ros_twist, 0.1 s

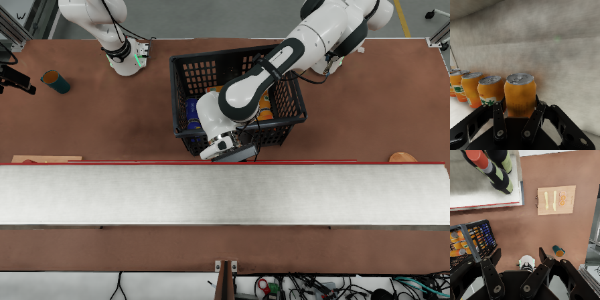R 489 -544 510, -12 4 -99, -7 -100 -3, 89. L 781 81 365, 91 38 -19, 38 -92 0, 66. Camera 830 11 1019, -32 -1 -95, 0 100 -1

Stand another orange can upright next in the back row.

right_twist: {linear: {x: 0.000, y: 0.000, z: 0.000}, angular: {x: 0.00, y: 0.00, z: 0.00}}
right_gripper: {position: 0.089}
left_twist: {linear: {x: 0.000, y: 0.000, z: 0.000}, angular: {x: 0.00, y: 0.00, z: 0.00}}
left_gripper: {position: 0.026}
